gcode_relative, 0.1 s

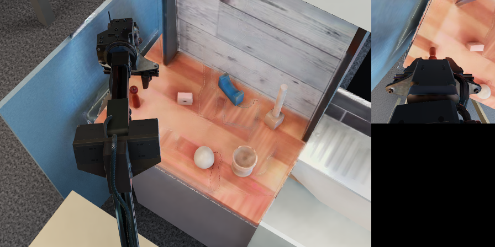R 316 260 98, 1 1 -100, 51 -86 0, 39. Camera -17 -84 897, 36 24 -90, 56 -83 0

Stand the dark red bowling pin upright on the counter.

G91 G1 X0.5 Y0.4 Z-8.6 A0.1 B-0.1 C-0.1 S37.9
